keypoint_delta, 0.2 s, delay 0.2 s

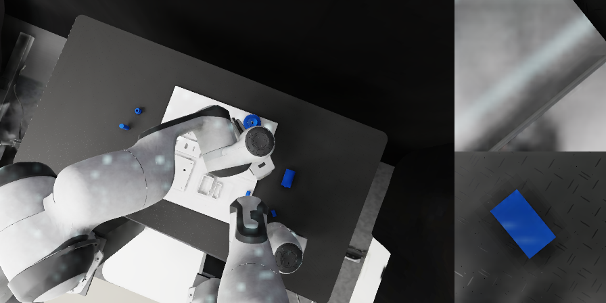R 141 890 -218, 1 100 0, 94 -1 -34, 60. L 60 867 42, -4 100 -3, 50 0 -87, 11. Camera 910, 0 100 5, 100 0 0

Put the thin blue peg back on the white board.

R500500500493500503501501499 L490508494505500515516500496
